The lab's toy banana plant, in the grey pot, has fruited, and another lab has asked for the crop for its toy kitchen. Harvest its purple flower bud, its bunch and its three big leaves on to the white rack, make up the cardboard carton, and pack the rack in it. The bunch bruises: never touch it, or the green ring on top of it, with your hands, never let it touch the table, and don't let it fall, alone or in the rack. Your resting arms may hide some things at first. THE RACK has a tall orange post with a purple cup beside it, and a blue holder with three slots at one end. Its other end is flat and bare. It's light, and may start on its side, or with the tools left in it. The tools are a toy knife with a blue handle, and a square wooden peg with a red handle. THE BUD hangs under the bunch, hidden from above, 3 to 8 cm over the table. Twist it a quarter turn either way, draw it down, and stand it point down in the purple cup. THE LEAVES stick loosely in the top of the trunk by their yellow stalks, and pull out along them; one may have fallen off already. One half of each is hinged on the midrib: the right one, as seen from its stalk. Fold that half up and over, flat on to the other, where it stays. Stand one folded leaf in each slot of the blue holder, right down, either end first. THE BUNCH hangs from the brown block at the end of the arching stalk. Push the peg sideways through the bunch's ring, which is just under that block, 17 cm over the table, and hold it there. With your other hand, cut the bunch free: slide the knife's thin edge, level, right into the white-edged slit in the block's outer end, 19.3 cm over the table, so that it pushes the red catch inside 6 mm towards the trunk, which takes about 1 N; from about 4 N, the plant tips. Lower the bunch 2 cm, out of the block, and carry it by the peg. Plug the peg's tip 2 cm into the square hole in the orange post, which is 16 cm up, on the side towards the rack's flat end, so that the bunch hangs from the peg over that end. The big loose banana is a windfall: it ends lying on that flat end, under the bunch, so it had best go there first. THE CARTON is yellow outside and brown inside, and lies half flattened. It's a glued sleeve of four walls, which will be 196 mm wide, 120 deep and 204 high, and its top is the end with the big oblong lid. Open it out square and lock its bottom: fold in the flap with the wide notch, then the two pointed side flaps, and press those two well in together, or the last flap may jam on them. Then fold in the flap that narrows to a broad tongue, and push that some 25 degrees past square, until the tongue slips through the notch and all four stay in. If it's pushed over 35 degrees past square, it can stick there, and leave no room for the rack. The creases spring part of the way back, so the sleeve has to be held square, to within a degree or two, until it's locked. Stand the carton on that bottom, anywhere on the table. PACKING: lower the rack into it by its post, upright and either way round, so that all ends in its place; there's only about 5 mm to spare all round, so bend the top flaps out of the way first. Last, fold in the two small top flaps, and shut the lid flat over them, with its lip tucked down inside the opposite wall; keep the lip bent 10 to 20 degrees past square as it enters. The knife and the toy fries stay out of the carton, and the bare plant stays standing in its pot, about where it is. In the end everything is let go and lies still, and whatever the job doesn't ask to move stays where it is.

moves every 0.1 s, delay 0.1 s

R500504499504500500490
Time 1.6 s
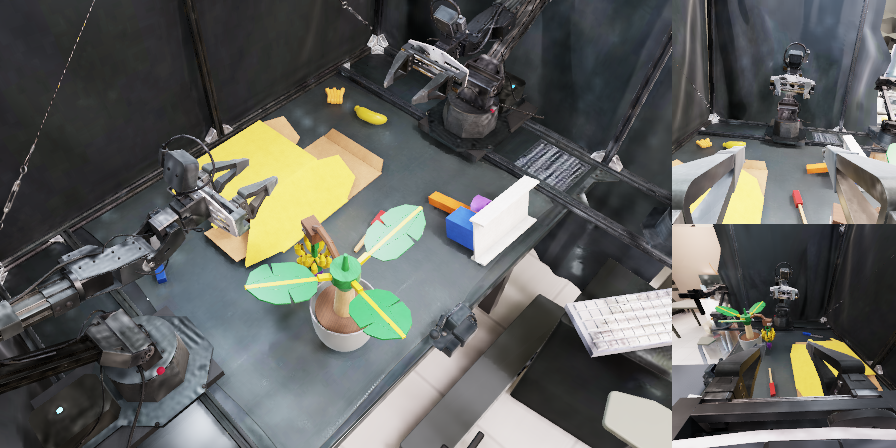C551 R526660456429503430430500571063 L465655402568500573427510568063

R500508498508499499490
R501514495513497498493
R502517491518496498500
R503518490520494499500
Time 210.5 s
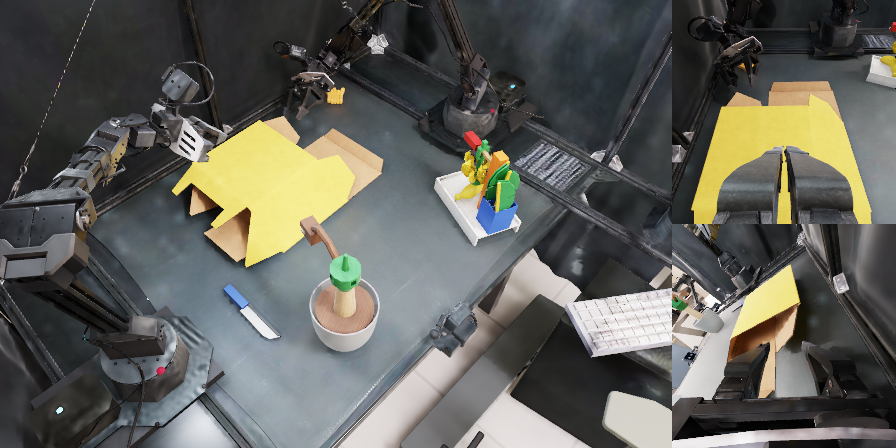C551 R467718508450533420440553560048 L441675445559554560429501570000

R499496501
R500498500
hold
hold
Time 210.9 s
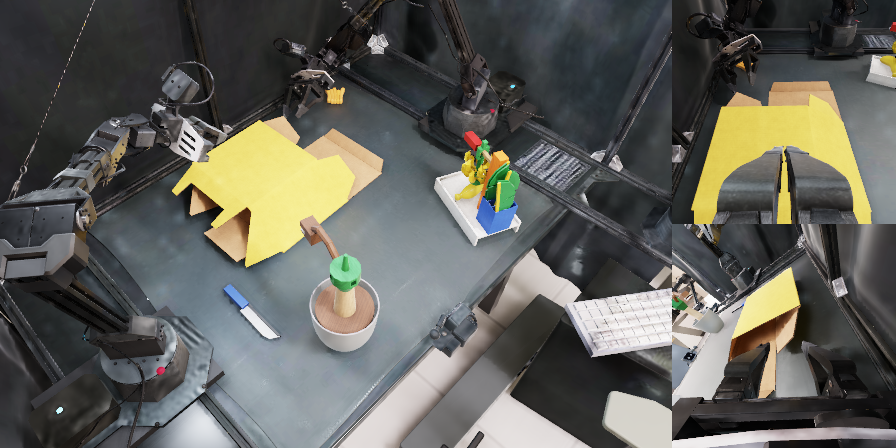C551 R467717508449532420439552560048 L441675445559554560429501570000

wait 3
R492505488
R485510477
R484511475
R486514472
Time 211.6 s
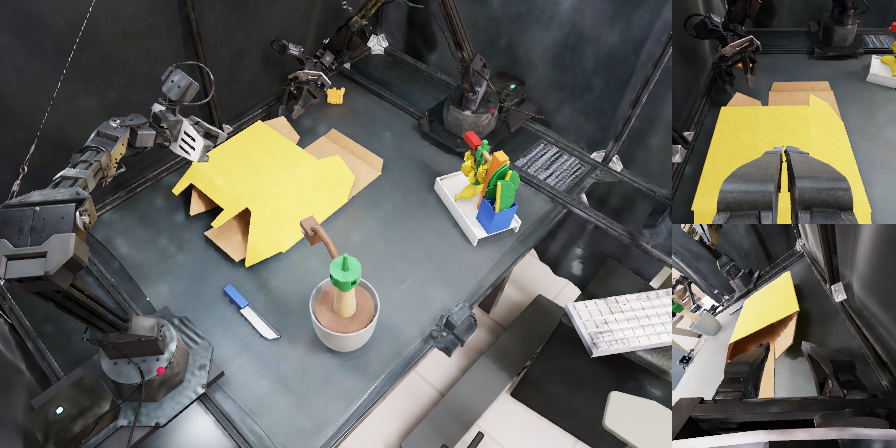C551 R464717506448532421439551561048 L441675445559554560429501570000

R487514476
R489515479
R491513481
R493512484
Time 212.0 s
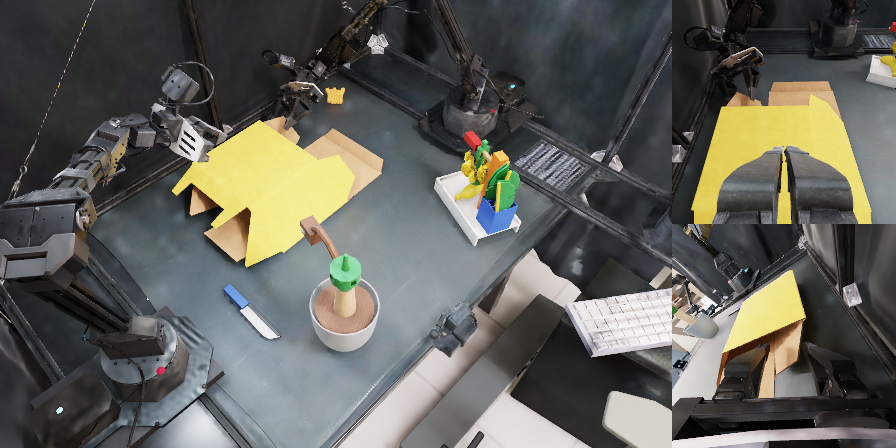C551 R460719498448532421439551561048 L441675445559554560429501570000

R494512487
R496510489
R496509489
R497510489
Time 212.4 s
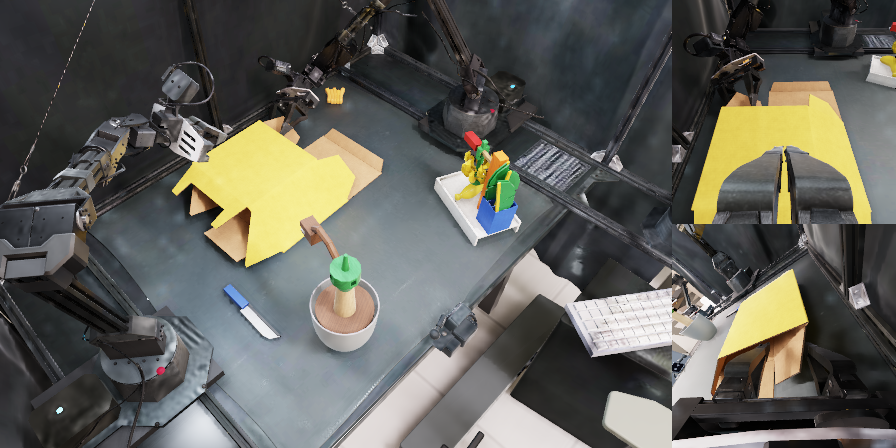C551 R457720495448532421439551561048 L441675445559554560429501570000

R497510489
R497509488
R498509491
R499508493
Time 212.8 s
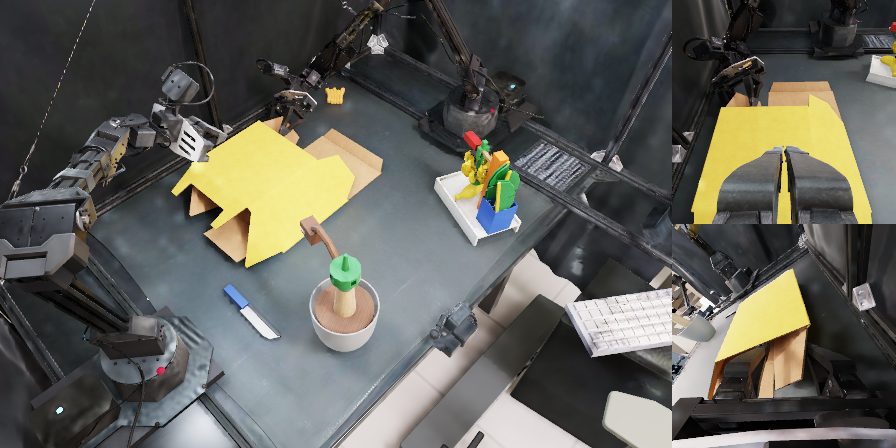C551 R456721493448532421439551561048 L441675445559554560429501570000

R500507495
R501507495
R501507495
R501508495
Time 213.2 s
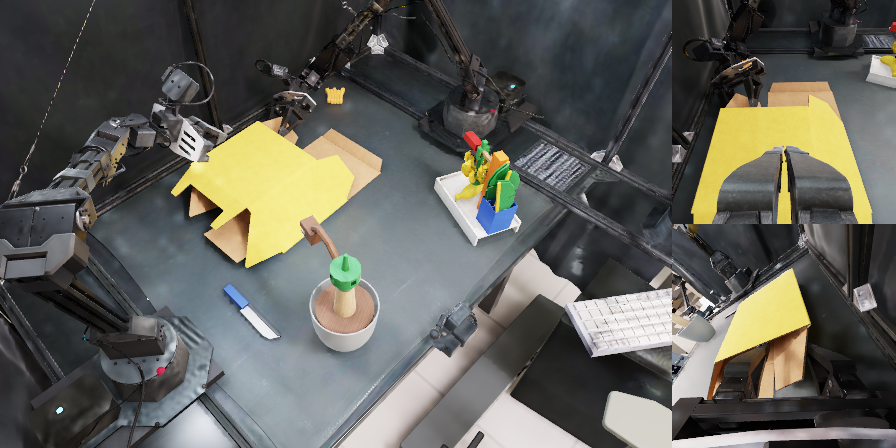C551 R456722493448532421439551561048 L441675445559554560429501570000

R501506496
R500502497
hold
hold
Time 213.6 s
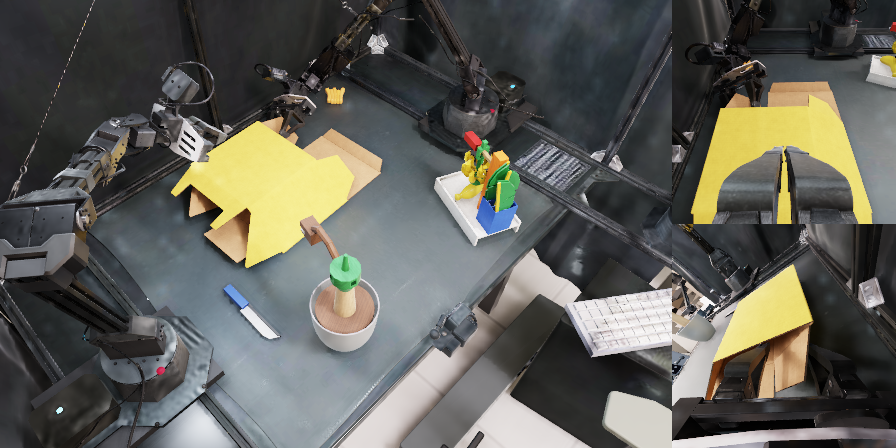C551 R456723492449533420439551560048 L441675445559554560429501570000

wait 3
R501499499500500500460
R502497499500500500460
R502495498500500500465
R504495498500500500485
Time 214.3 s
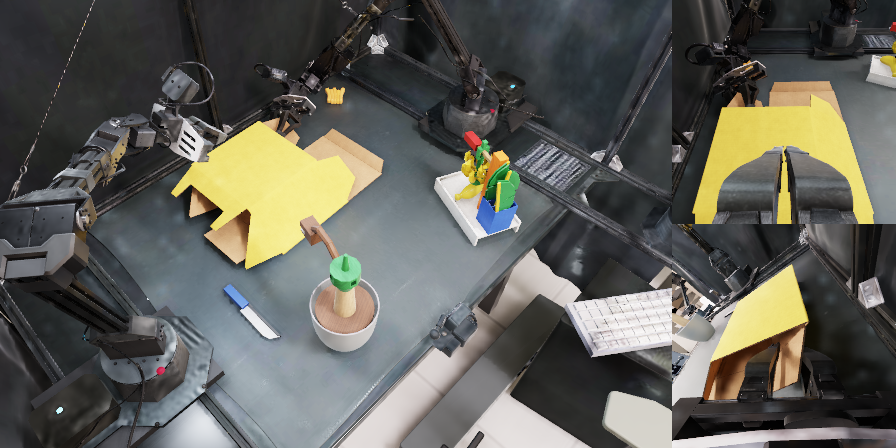C551 R456723492449532420439552560013 L441675445559554560429501570000

R505494497501500501492
R506492496502500501492
R506491495502500502492
R507490494503499503492
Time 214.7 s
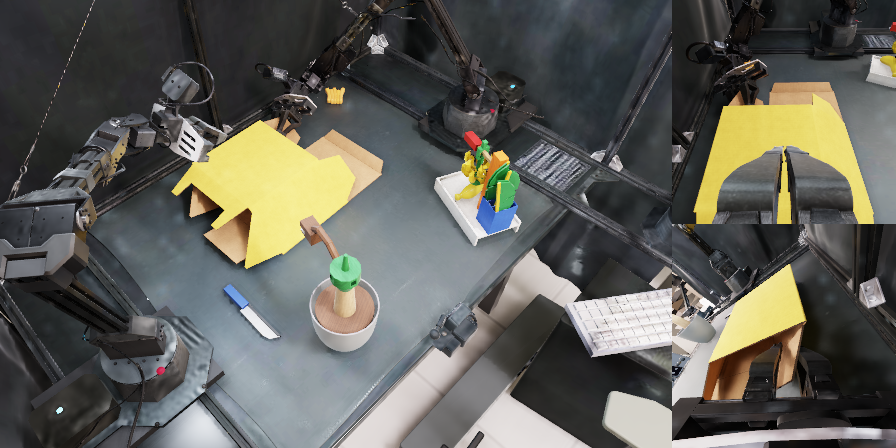C551 R456722491448533421440552561009 L441675445559554560429501570000

R508490493505499506493
R509490492508499509494
R510490491511499512494
R511489491514499514494
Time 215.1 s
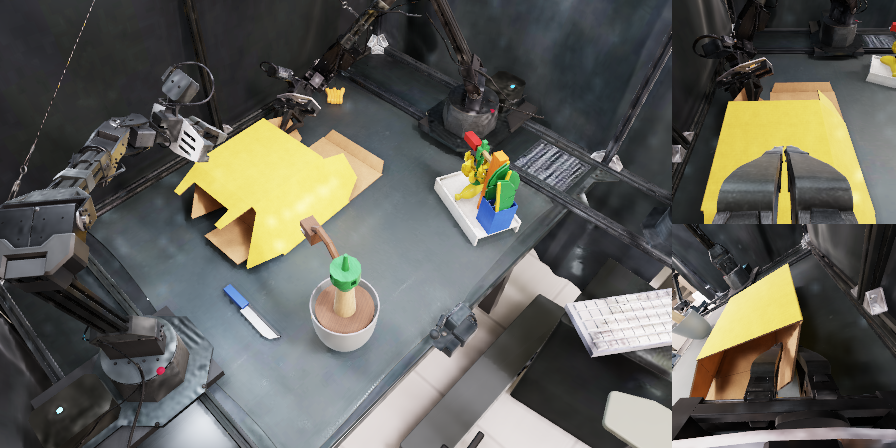C551 R458720489446534423436543564007 L441675445559554560429501570000

R511490490515499515494
R512491490515500515494
R509494493509500510494
R509496494508500508494
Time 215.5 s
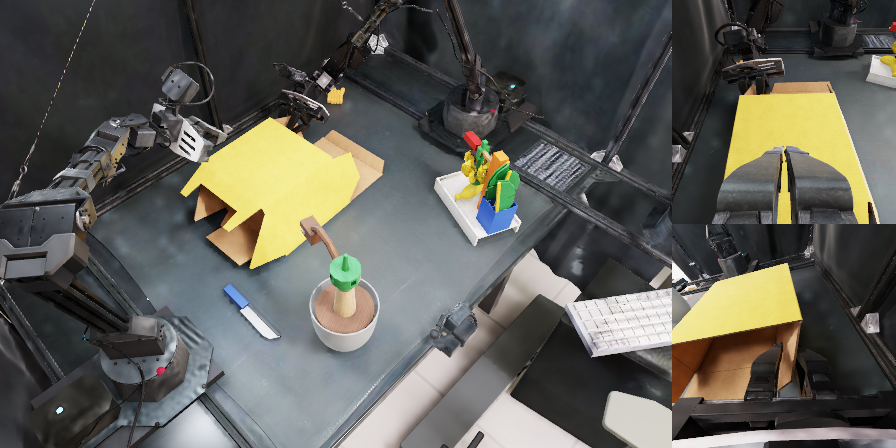C551 R461718487440537429430519569007 L441675445559554560429501570000

R509497495508500509495
R508497495509500509495
R509498495509500509495
R509497495510500510495
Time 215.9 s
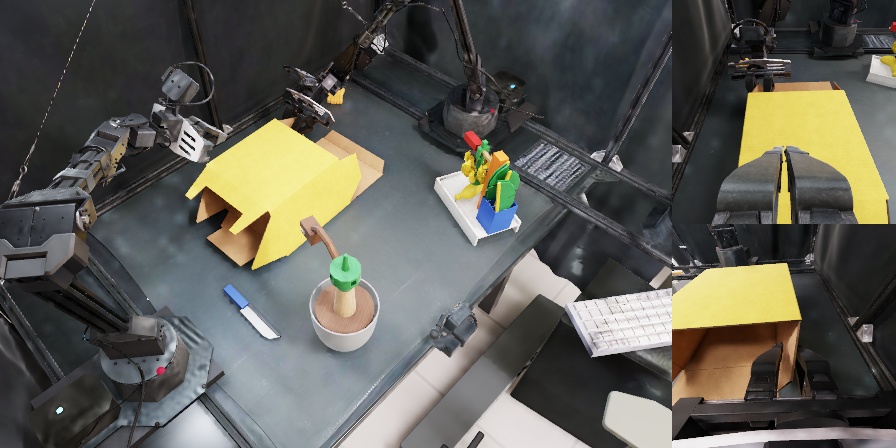C551 R462717485436537432428504570007 L441675445559554560429501570000

R509497495510500510495
R507499497506500505495
R506500499
R505500499
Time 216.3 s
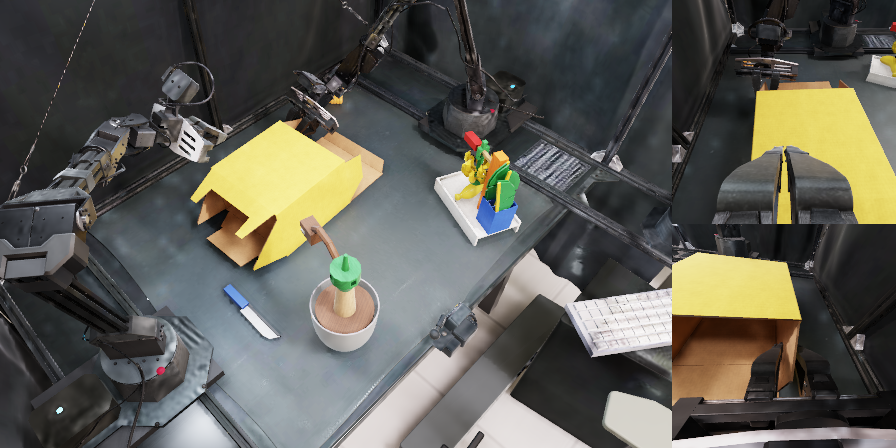C551 R464716483432536436429490569007 L441675445559554560429501570000

R504500500
R504500499
R504500500
R504501499
R502500500
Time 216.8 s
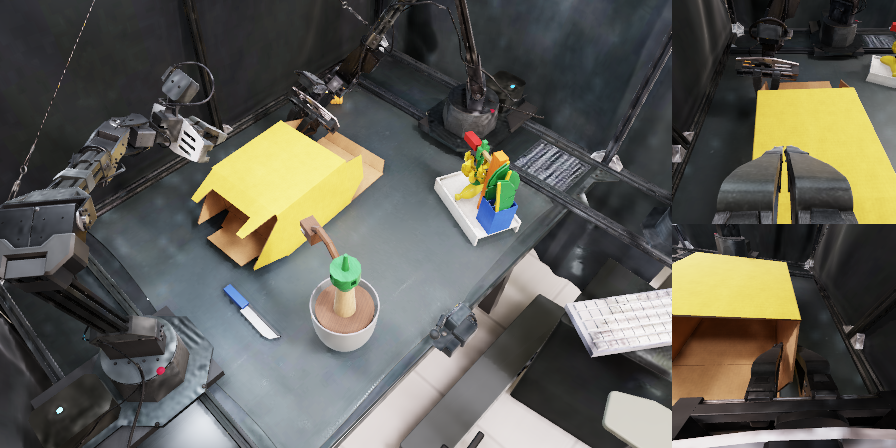C551 R464716483432537436429490569007 L441675445559554560429501570000

hold
hold
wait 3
R507500505501500502495
R515500510503501504495
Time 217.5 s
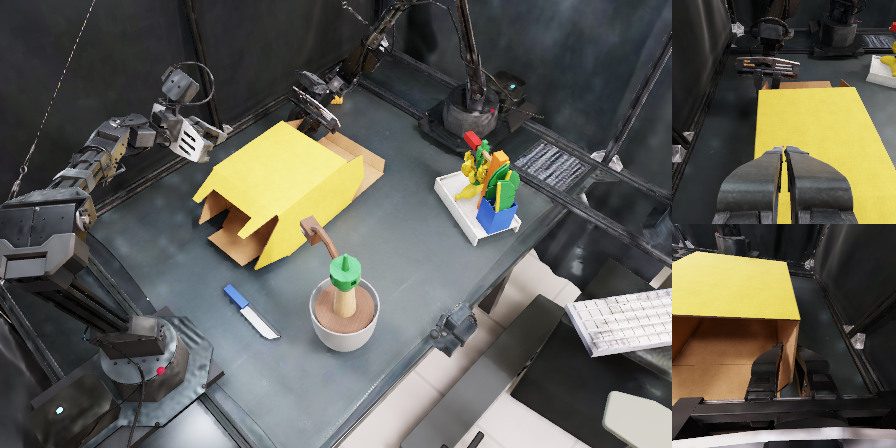C551 R465716483433537436428489569006 L441675445559554560429501570000

R518500515504502505495 L500511499
R518500518504502504495 L500521498
R517500520503502504495 L500530497499498500500
R518500520503502504495 L500533497498497499500
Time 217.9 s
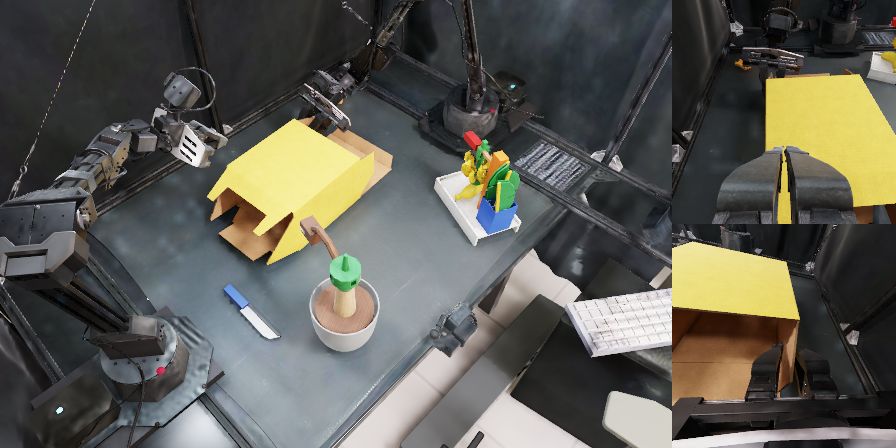C551 R472716486431536438429481568006 L441679445559553560429499570000

R517500518503502504496 L500531497498497499500
R515500515503502504496 L502528496
R512501513502502503496 L503523497
R507501509 L504515497
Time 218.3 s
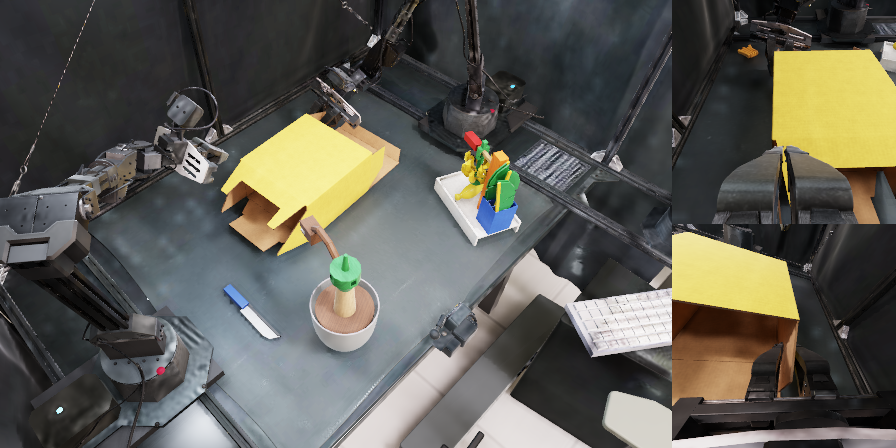C551 R477716491429536440430474567006 L440688444557554562427499568000

R503501507 L504513497
R501501505 L504513497
R500502504 L504513497
R499501503 L504512497499500499500
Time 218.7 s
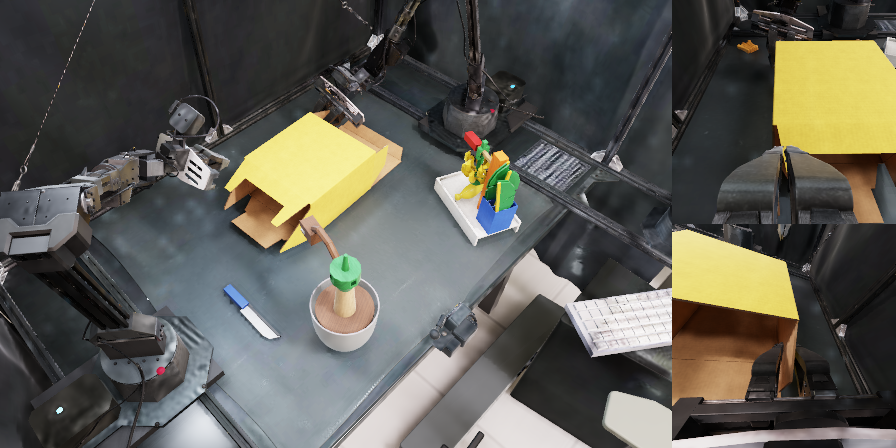C551 R479716492428535440431473567006 L440692444557554562426500567000

R499501504 L504512497
R499501504 L504512497
R500501502 L504512497
L504508497
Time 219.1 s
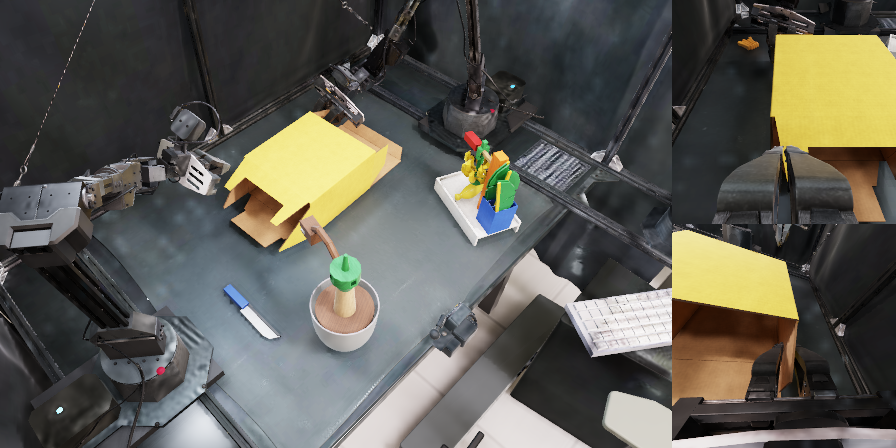C551 R479715493428535441432473568006 L440694444556553563426500567000

R500502500 L504505497
L504503497
L504504497
L504503498
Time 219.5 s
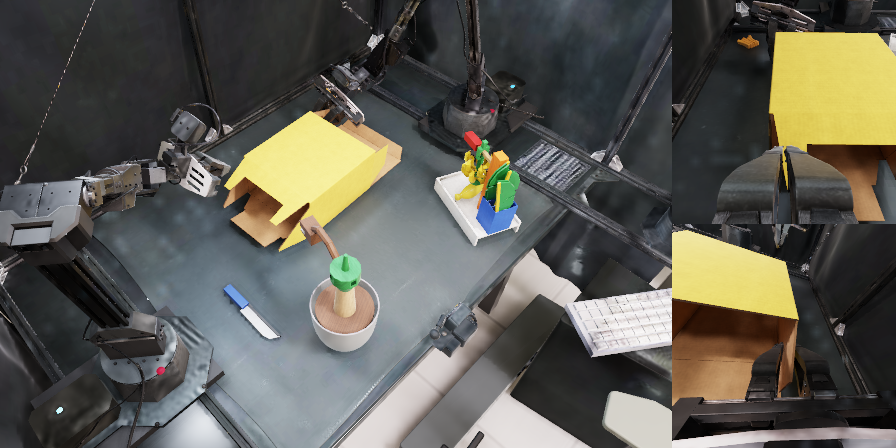C551 R479715493427535441432473568006 L440695443557553563425500567000

L503503498
L502502498
hold
hold
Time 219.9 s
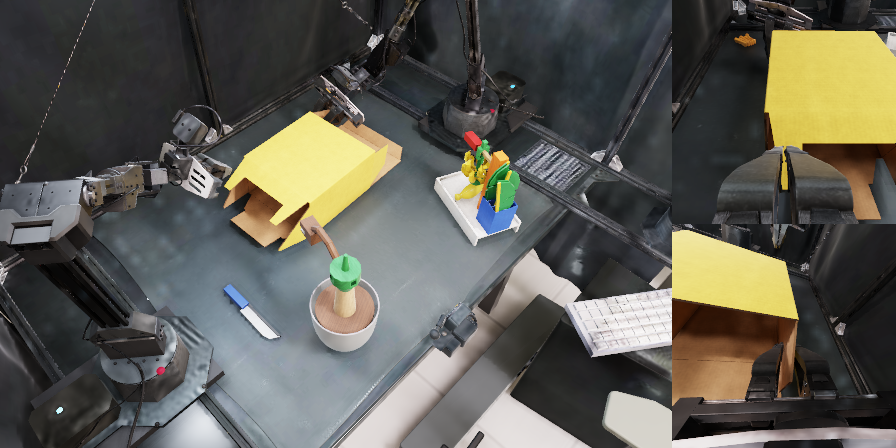C551 R479716493427535441432474568006 L441696443557554562426501567000

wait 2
R499500501498500497496 L502510503500499500500
R497500503495500494496 L505521505501498500500
R497500503496500496496 L507528507
R497499503 L507529508
R498499501 L507527509
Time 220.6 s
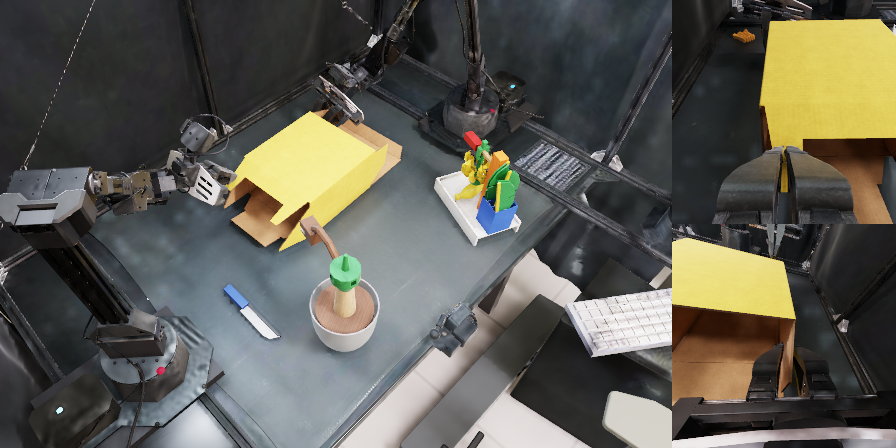C551 R479716493429536439431480569005 L443703444556553563426499567000

R498499501 L508527510
R498499501 L512523513
R498499501 L515518516
R497499501 L517509520
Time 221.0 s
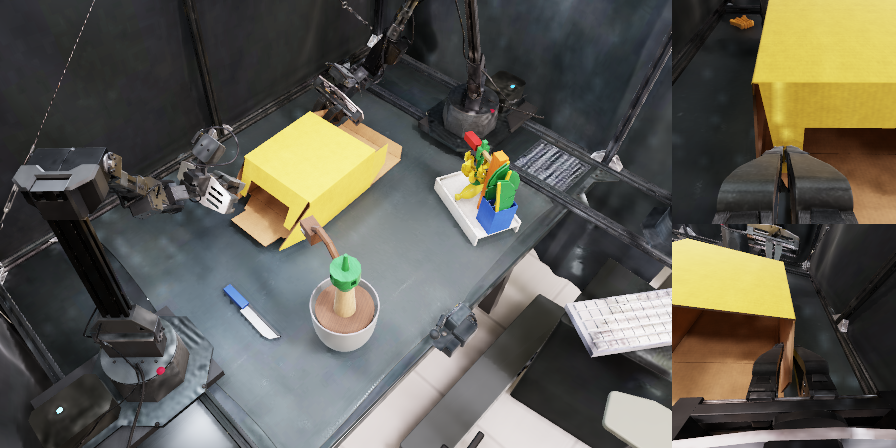C551 R479716494429536439431480569005 L446713447556554563425500566000

R498499501 L518503522
L501498506502501499500
L484494490504501498500
L474492483505500498500
